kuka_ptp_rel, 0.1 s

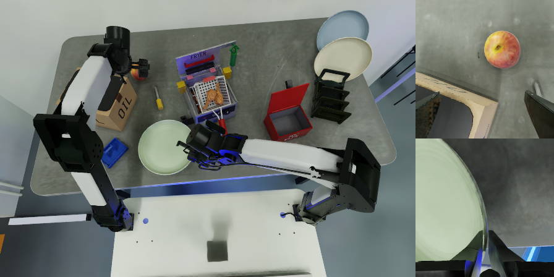R joints 63 95 64 -28 0 83, 189 63 101, 21 46 -86, -29 -81 -50, 5. L joints -7 115 104 -46 -17 -2, 510 294 165, 53 23 -82, 6 -97 -24, 84. Camera -38 14 801, 38 -1 -92, -5 -100 -2

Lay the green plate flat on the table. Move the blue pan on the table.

R: PTP_REL {A1 0.22, A2 1.52, A3 -1.71, A4 3.23, A5 0.30, A6 0.78}
R: GRIP(0.0)
L: PTP_REL {A1 1.62, A2 6.37, A3 7.38, A4 -1.82, A5 4.63, A6 4.80}
L: GRIP(87.8)
